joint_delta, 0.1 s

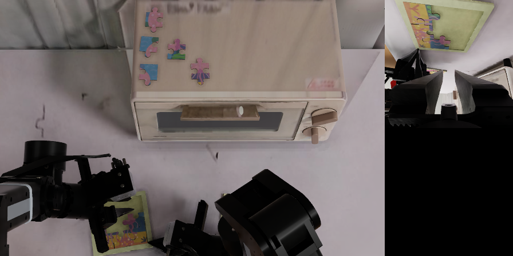R joints 32 146 37 84 -41 -18, 271 61 12, 23 91 -34, -97 24 0, 0. L joints -6 113 49 -10 40 67, 330 110 66, 15 -66 -73, 97 24 -2, 19. Camera 7 3 1112, 41 -1 -91, -3 -100 0

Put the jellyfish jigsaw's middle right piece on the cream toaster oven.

L527547510464533622501
